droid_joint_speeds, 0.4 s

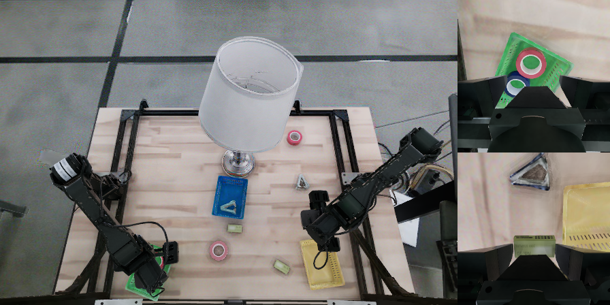R joints 39 76 49 -55 6 35, -131 -266 96, 0 18 -98, -100 -6 -1, 51. L joints -50 100 72 -62 2 32, -241 265 97, -2 0 -100, 15 -99 -1, 78. Camera -311 9 1052, 42 1 -91, 1 -100 -1

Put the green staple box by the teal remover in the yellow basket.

[0.25, 0.09, 0.10, -0.03, 0.04, 0.18, 0.87, 0.00, 0.00, 0.00, 0.00, 0.00, 0.00, 0.01]
